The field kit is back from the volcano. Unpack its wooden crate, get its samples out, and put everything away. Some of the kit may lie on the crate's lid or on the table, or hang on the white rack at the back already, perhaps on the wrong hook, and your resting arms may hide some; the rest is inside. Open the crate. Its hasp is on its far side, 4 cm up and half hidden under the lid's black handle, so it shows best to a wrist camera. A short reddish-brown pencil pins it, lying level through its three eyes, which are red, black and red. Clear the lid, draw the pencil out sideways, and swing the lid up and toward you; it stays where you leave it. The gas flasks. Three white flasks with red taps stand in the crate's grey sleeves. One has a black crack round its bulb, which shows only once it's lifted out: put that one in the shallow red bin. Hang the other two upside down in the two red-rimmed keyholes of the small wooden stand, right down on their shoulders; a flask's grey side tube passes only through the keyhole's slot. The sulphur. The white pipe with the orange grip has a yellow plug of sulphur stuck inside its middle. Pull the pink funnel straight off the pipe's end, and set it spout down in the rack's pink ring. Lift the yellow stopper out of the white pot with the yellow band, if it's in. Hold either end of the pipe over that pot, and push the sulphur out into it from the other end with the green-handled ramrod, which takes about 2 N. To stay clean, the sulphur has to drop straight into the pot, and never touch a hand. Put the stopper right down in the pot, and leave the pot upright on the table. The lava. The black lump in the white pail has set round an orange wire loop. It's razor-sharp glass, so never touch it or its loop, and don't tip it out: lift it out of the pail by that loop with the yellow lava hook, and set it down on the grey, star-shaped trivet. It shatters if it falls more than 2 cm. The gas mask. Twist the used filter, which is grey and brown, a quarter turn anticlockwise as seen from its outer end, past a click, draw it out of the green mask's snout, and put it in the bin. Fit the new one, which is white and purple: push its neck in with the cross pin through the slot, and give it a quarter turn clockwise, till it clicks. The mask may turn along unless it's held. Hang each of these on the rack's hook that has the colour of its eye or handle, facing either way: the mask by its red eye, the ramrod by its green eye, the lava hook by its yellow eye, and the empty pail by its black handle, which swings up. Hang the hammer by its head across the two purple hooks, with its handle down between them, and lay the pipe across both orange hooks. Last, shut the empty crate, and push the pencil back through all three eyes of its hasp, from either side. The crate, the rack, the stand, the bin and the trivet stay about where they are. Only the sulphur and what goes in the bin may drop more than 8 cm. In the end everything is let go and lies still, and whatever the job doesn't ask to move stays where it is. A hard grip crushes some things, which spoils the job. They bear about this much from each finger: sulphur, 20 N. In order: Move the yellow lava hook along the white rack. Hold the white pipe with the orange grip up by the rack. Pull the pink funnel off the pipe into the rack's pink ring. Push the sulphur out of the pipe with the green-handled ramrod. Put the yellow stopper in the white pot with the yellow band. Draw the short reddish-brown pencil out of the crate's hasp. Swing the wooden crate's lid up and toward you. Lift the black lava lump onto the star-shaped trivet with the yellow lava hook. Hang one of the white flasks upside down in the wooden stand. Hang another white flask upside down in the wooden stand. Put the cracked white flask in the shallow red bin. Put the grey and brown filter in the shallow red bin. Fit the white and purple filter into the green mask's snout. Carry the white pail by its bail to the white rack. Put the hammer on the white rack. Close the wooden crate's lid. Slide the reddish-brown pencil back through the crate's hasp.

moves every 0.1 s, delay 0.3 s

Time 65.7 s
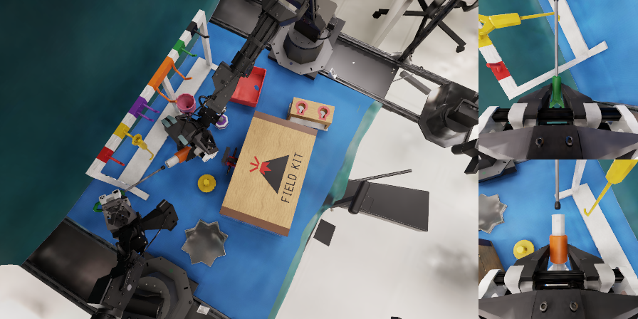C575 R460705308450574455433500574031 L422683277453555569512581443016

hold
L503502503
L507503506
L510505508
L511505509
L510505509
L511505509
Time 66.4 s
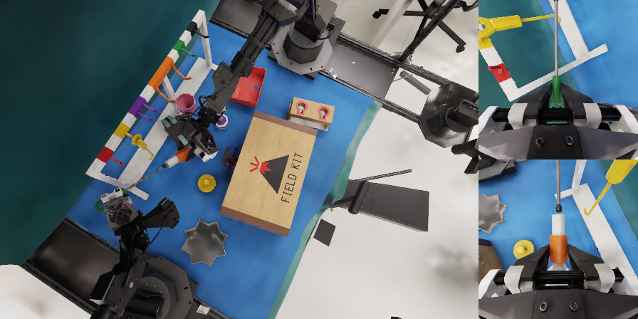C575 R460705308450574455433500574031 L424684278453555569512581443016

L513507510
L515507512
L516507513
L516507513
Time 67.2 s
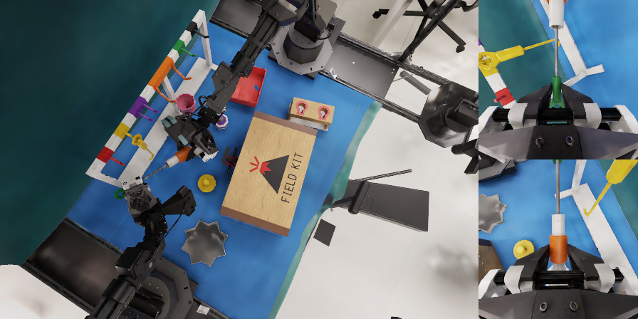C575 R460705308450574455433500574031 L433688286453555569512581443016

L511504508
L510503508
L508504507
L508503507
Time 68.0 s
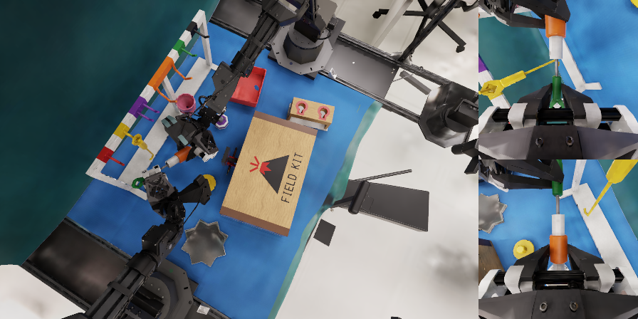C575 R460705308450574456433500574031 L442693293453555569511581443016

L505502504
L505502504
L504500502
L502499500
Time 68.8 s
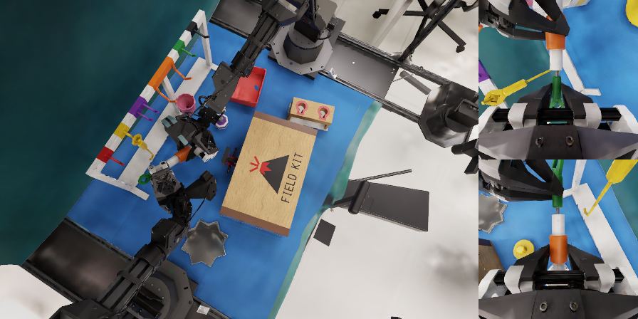C575 R460705308450574456433500574031 L445694296453555569511581443016

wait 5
L498499498
L497498498
L498499498
L498500498
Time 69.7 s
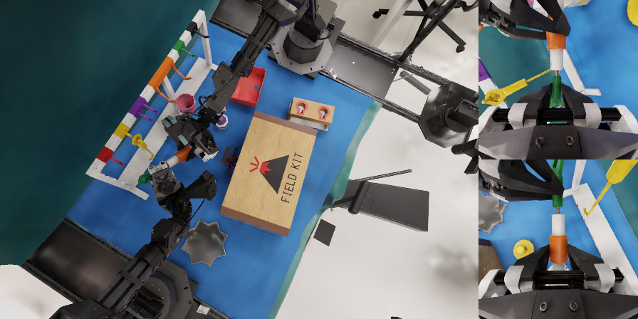C575 R460705308450574456433500574031 L445694296453555569511581443016

L498500498
L498500499
hold
hold
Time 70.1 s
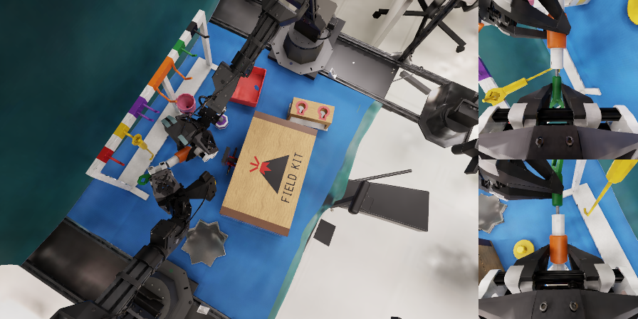C575 R460705308450574455433500574031 L445694296453555569511582443016

L492497493
L484493487
L479490483
L477491482
L477491482
L476493481
L477492481
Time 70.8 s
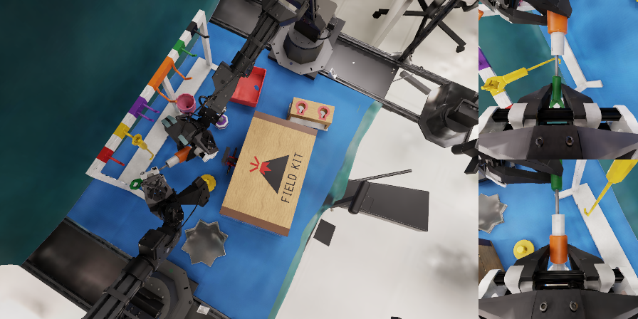C575 R460705308450574455433500574031 L440691291453554570510582443016

L477493482
L477493482
L478494483
L485497488
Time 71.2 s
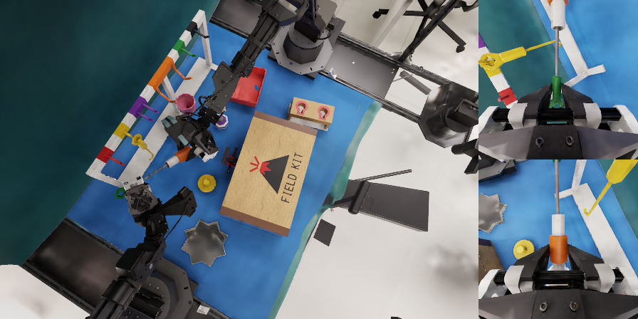C575 R460705308450574455433500574031 L432687285453554570510582444016

L488499490
L489499491
L488499491
L490500493
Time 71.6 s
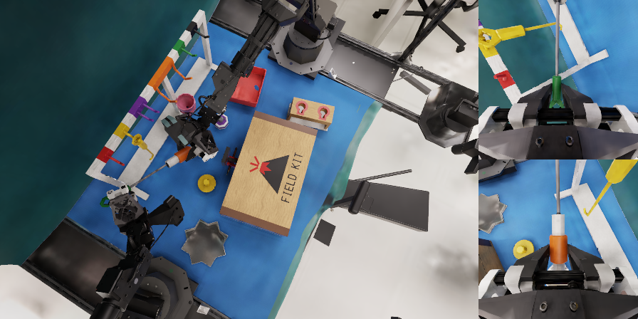C575 R460705308450574456433500575031 L426683279453554570511582444016

L492501494
L494502495
L494502495
L494501496
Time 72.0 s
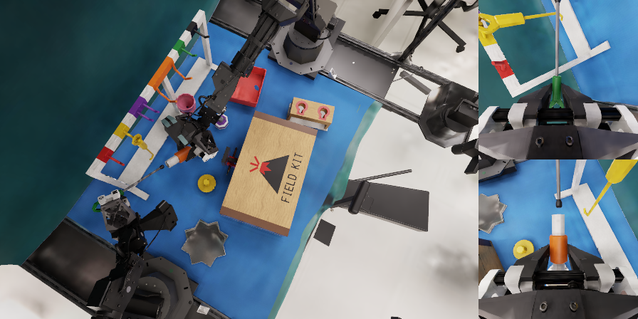C575 R460705308450574456433500575031 L422682276453554570511582444016

L494502497
L496504498
L499505500
L500505501
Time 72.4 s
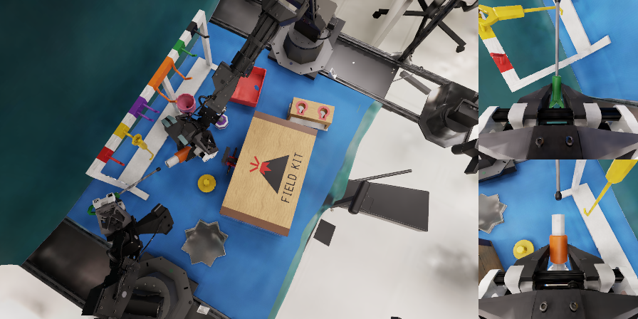C575 R460705308450574456433500575031 L420680274453554570511582444016

L500505501
L500504501
L500504501
L500503500
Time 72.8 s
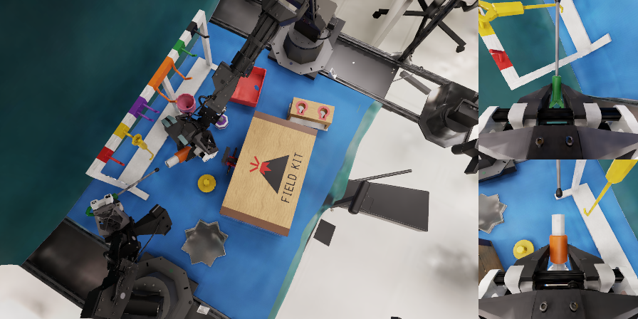C575 R460705308450574456433500575031 L419680274453554570511582444016

hold
hold
hold
hold
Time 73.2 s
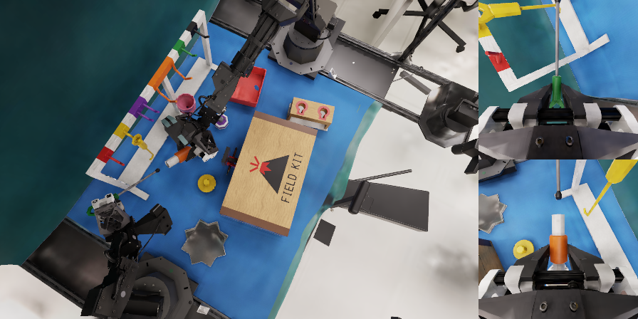C575 R460705308450574456433500575031 L419681274453555569511581443016

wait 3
R508481504507499505490
R517460508513498509490
R524444508516497513490
R527439508516496514490
R523444513517497514490
R520447516517498514490
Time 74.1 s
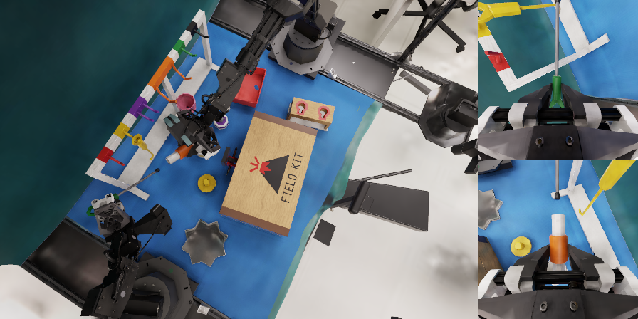C575 R462699311446576463434488574031 L419681274453555569512581443016

R516452518517498514490
R514453518517498514490
R511457519516498514490
R508461519516498515490
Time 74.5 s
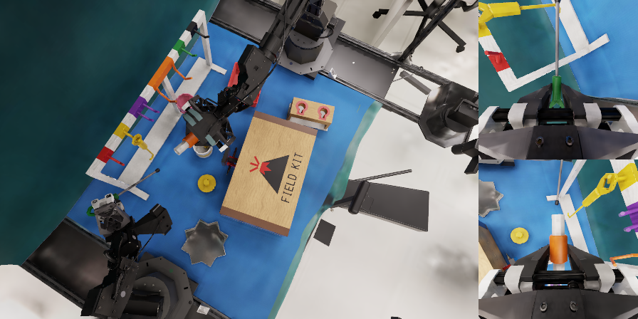C575 R470683314436573475434466567031 L419681274453555569512581443016

R505467522517498515490
R503474524517498514490
R500483527518498514490
R498486529518499514490
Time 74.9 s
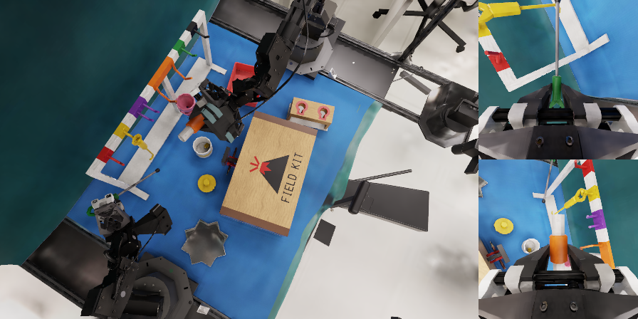C575 R474667322424564489441440555031 L419681274453555569512581443016

R494491530518499514490
R493494531518498514490
R491497533519498514490
R489499534518499514490
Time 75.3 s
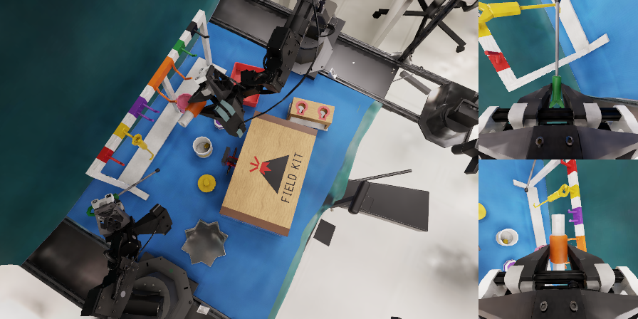C575 R473661330415552499452422539031 L419681274453555569512581443016

R481507533514500511490
R476515531510501508490
R483512521505501505490
R492508511503501502490
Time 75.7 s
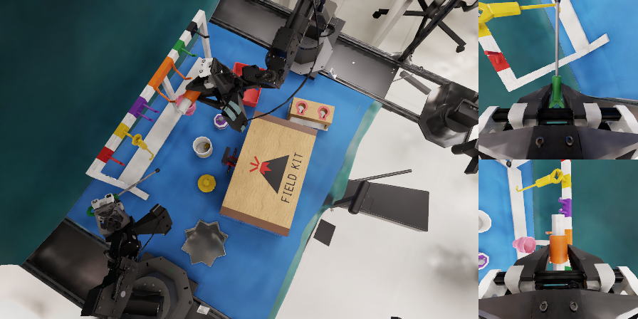C575 R470661340407538505464409520031 L419682274453555569512581443016

R498506504
R500505502
R500505502
R500505502
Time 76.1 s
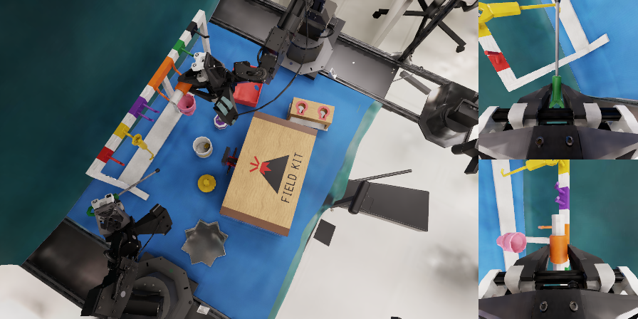C575 R465663346406532507469406516031 L419682274453555569512581443016

R499504502
R499503501
R500502501
hold
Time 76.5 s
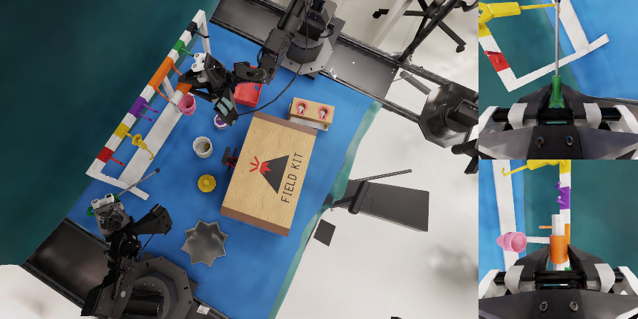C575 R465663346406532507469406515031 L419682274453555569512581443016

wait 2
R494506503
R488511507
R489510507
R489509508
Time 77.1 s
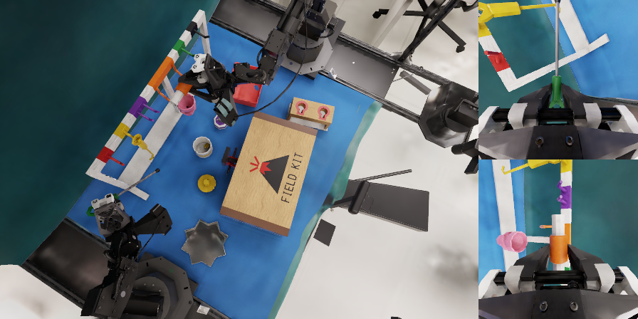C575 R465664346406532508469406515031 L419682274453555569512581443016

R490510507
R489510506
R492507505
R495505504
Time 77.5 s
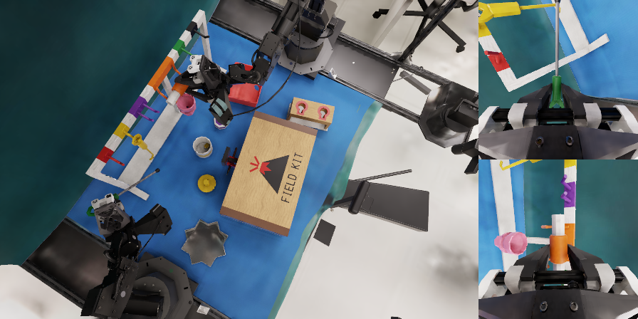C575 R461667348406532508469406515031 L419682274453555569512581443016

R496506504
R495507504
R494507504
R494506504
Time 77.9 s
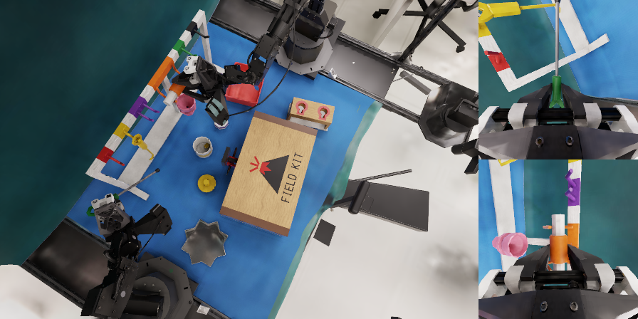C575 R459670349406532507469406514031 L419682274453555569512581443016

R495507504
R497505503
R499503502
R499501502
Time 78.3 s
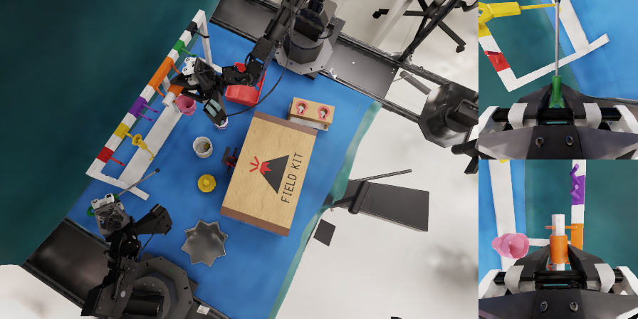C575 R457672350405532507469406514031 L419682274453555569512581443016

hold
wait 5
R500501501500500500517
R500500501500500500517
R500500501500500500512
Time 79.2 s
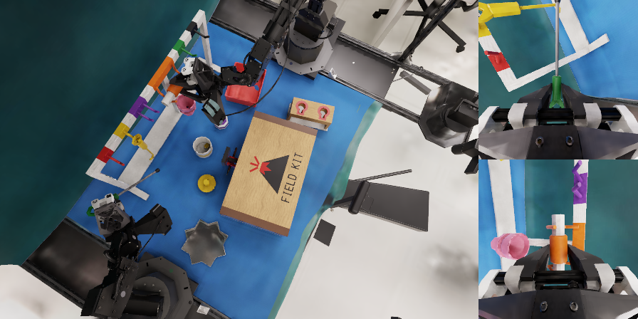C575 R457673350406532507469406514031 L419682274453555569512581443016

hold
hold
hold
R500498499
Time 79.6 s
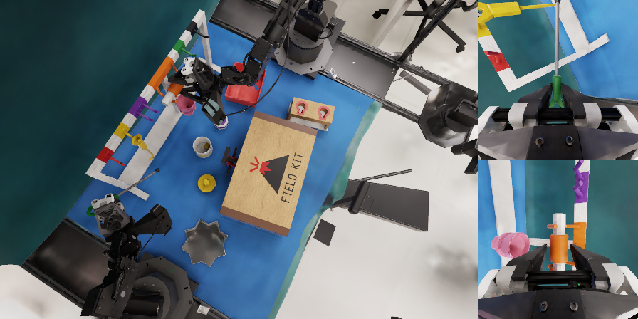C575 R457674351406532508469406514046 L419682274453555569512581443016

hold
R500498499
hold
R500498499
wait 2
R512495499 L517487509497502503490
R524491497 L534472517494504507490
R533489495 L550461525493507509490
R537490493 L553458526493507510490
R538493499494501495500 L550459526493505511490
R539494505487503491500 L549460527493505511490
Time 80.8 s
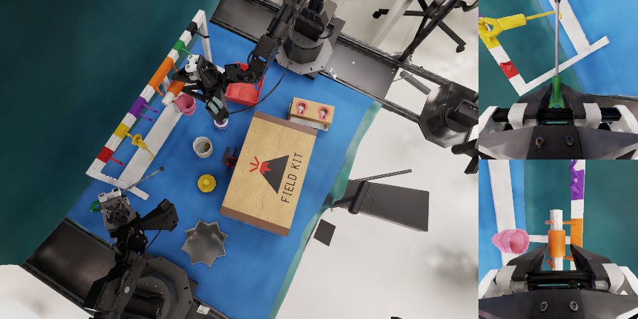C575 R461671351406532508470406515046 L426677277452556567505578438016

R540495509483503489500 L550461529493506511490
R540496510482503489500 L550462530493506511490
R541497508481503488500 L550465534492507512490
R541497507481504488500 L549468536492507512490
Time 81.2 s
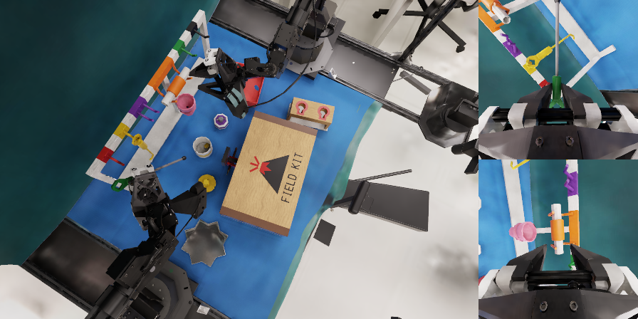C575 R473667352408538506465410526046 L443664287448556565490571430016

R541497507482504488500 L547473541491507512490
R541498507482503488500 L546477545491507513490
R541498507482503487500 L541485549491508513490
R540498507482503487500 L539490552491508513490
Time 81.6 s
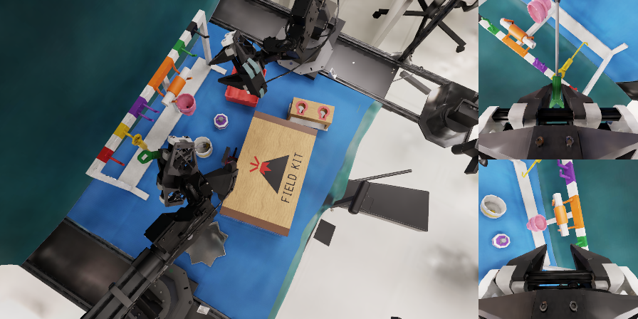C575 R487664356414551500456424548046 L460654300445556562474559423016

R540498506483503488500 L532498554492508513490
R540499506483502488500 L525504556492507513490
R541499506483502488500 L516510557493506513490
R540498506483502488500 L511512558493505512490
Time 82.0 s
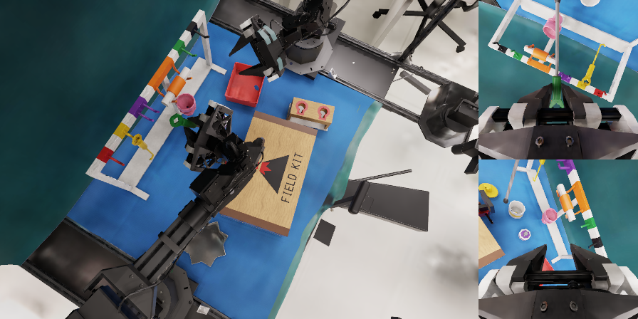C575 R499661359420560491450443565046 L473652315442555560458543420016

R540498505484502488500 L509514557494506512490
R540498505485502488500 L507514556495506511490
R540498505485502489500 L506516554495506511490
R540498505485502489500 L504515554495505510490
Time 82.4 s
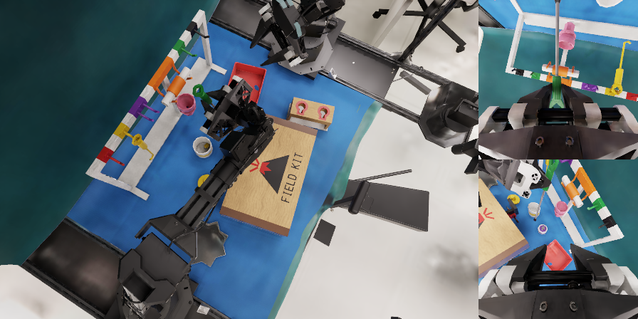C575 R515657363430567477447472580046 L482662338437552557444520420016

R526501501492500493500 L492507546497504507490
R512504498 L480498536500502504490
R503505497503499501500 L482486521
R502505496504499501500 L490480510504500499490
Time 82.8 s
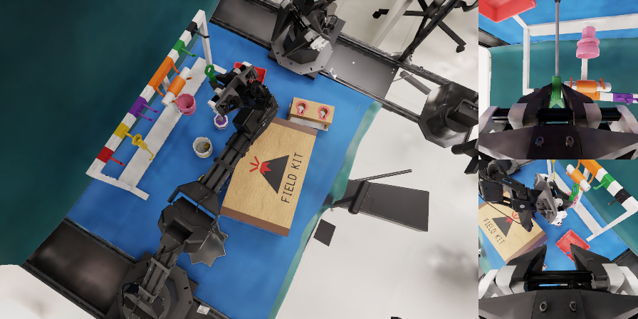C575 R528654366439570463449500586046 L485675358434550557436502423016

R502506496504499501500 L498477502504501499490
R502505495504499501500 L503476500504501499490
R502505496504499501500 L503476499503501499490
R501503497 L503477499503501500490
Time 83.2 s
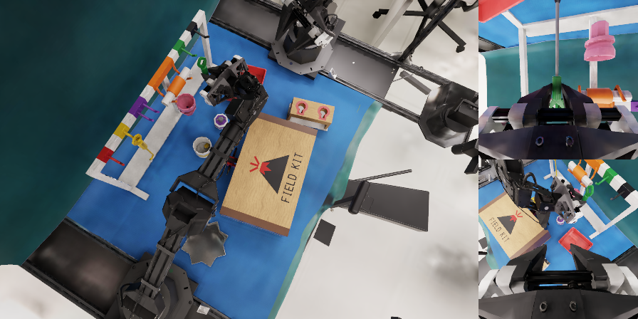C575 R529654367440570462449503586046 L478679365433549555436498423016

R501501498 L502481498503501500490
L502482498503501499490
L502485498
L501490499
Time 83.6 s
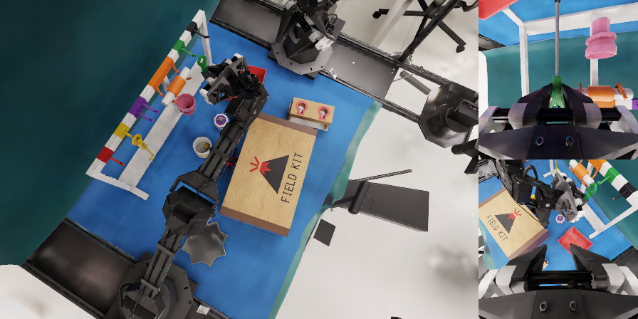C575 R530655366440571464448500586046 L478678365433548556436499424016

L500496499
hold
hold
hold
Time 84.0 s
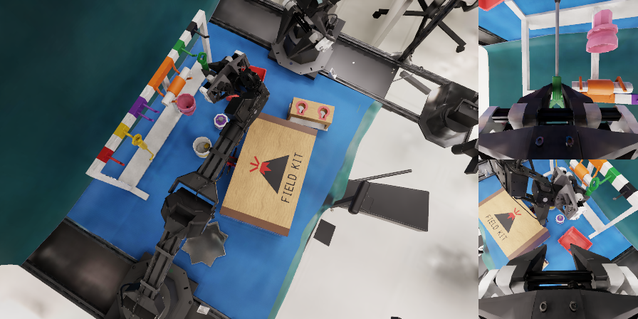C575 R530656366440571464448499586046 L479674365434548558435501424016

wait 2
L499501502500500498490
L497502503499499496490
L497502502499499497490
L496502502
L495503502
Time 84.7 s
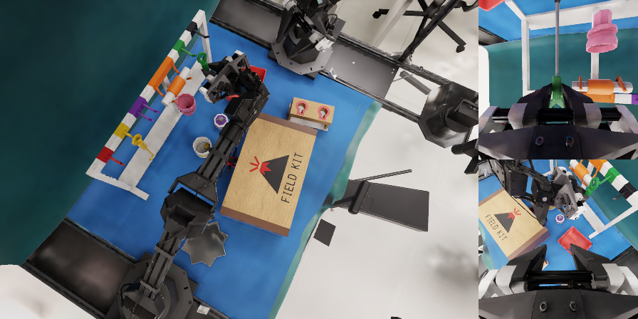C575 R530656366440571464448499586046 L479674365434548558435501424016

L495503502
L493503503
L491504504
L490504506
L489503506
L490503506
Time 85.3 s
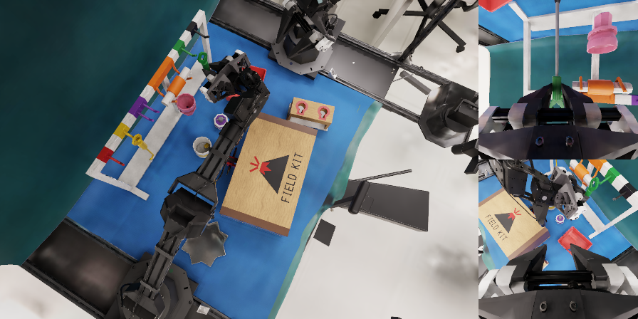C575 R530655366440571464448499586046 L480673365435550558435502424016

L491505506
L493505504
L494504503
L494507504
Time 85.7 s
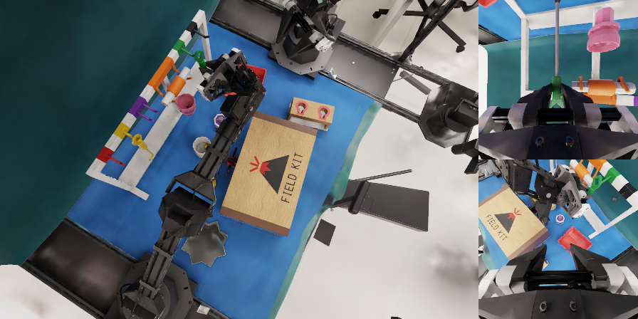C575 R530655366440571464448499586046 L477673366435550557435503424016

L493509504
L490510505
L489513506
L490512504
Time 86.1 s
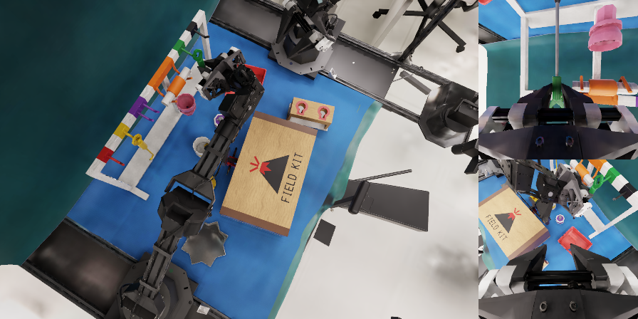C575 R530655366440571464448499586046 L477673367435550558435503424016

L488511505
L487513505
L489510504
L490510504
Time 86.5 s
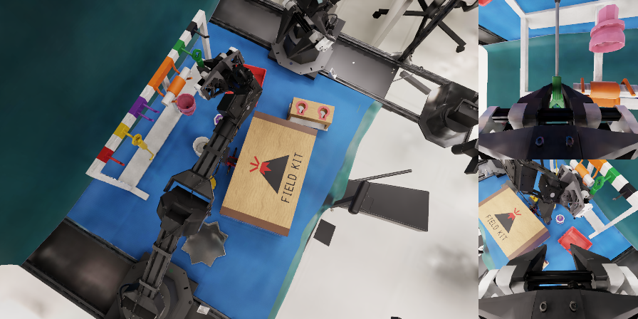C575 R530655366440571464448499586046 L476674368436550558434503425016

L492508503
L491509503
L491508503
L491508503
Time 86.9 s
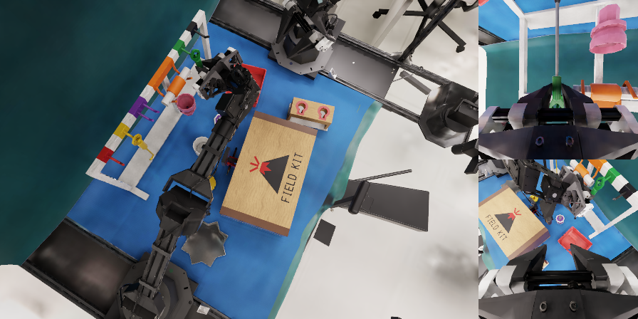C575 R530655366440571464448499586046 L475675368436550558434503425016

L492508503
L493508502
L496506501
L500504500
L504503499
L506501498
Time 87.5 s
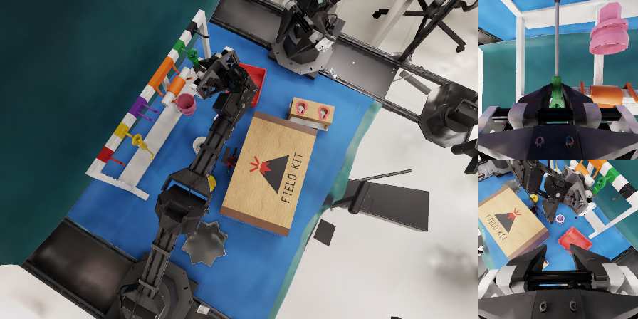C575 R530655366440571464448499586046 L472676369435550557435503424016

L506500498
L505501499
L504499499
L504500499
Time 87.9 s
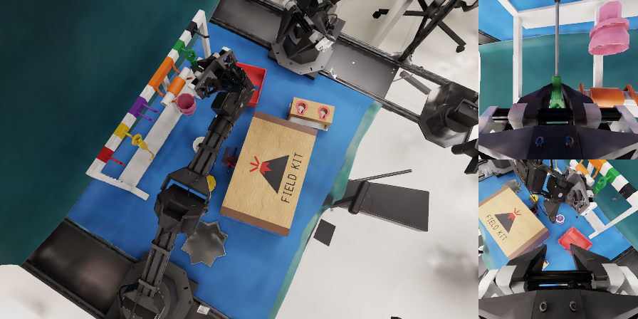C575 R530655366440571464448499586046 L471677369434550556436502423016

L503499499
hold
hold
hold
hold
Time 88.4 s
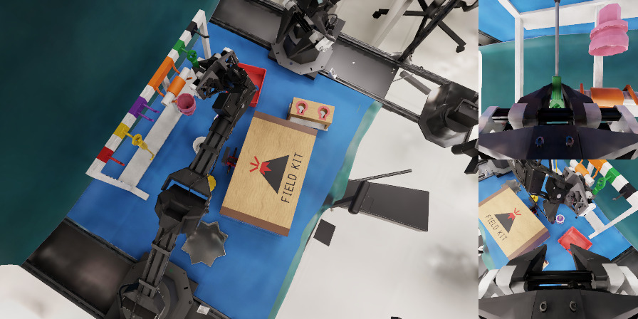C575 R530655366440571464448499586046 L472677369435550557435502424016

L500500500500500500514
L500500500500500500510
L501500500500500500506
hold
hold
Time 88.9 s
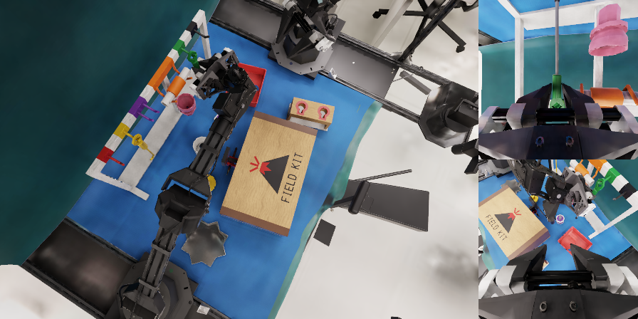C575 R530655366440571464448499586046 L472677369435550557435502424022

hold
hold
hold
hold
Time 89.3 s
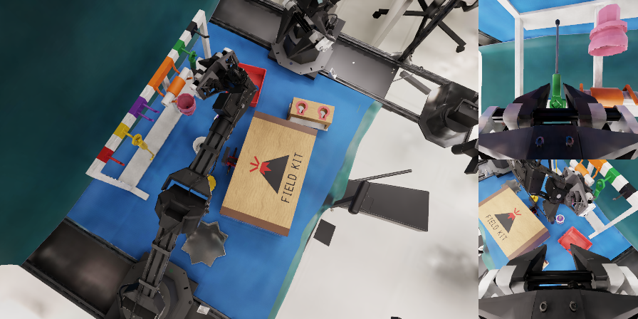C575 R530655366440571464448499586046 L472677369435550557436502424025

hold
hold
hold
hold
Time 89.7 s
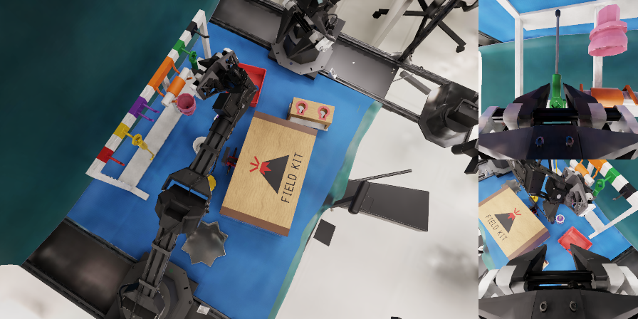C575 R530655366440571464448499586046 L472677369434550556436502423025

hold
hold
hold
hold
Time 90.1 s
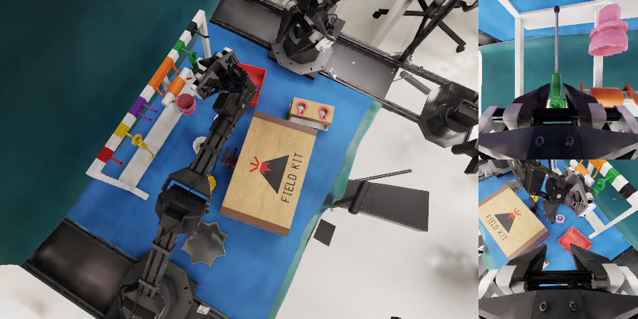C575 R530655366440571464448499586046 L472677369435550557436502424025

hold
hold
hold
hold
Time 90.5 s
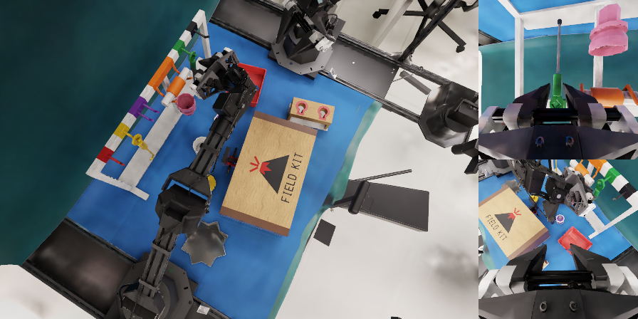C575 R530655366440571464448499586046 L472677369435550557436502424025

hold
hold
hold
hold
